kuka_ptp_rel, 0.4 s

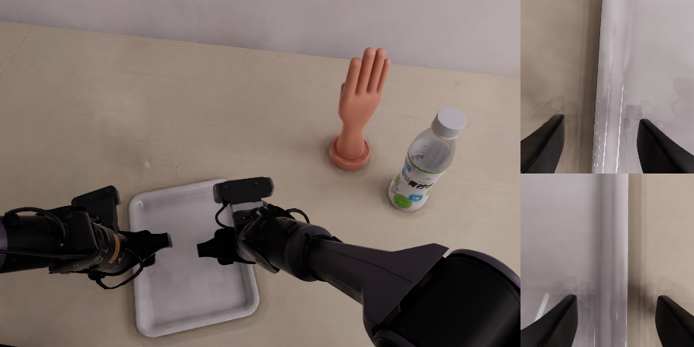R joints 54 117 -62 -9 19 38, 271 23 23, 31 25 -92, 39 -91 -12, 54. L joints -40 84 -28 25 28 -82, 209 197 30, 27 -1 -96, 39 -91 12, 54. Camera -8 -58 694, 53 10 -84, 19 -98 0

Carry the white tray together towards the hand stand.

R: PTP_REL {A1 -0.23, A2 1.42, A3 -0.79, A4 0.42, A5 -0.43, A6 -0.19}
R: GRIP(44.4)
L: PTP_REL {A1 0.81, A2 1.88, A3 0.31, A4 1.43, A5 -2.15, A6 -0.92}
L: GRIP(44.1)
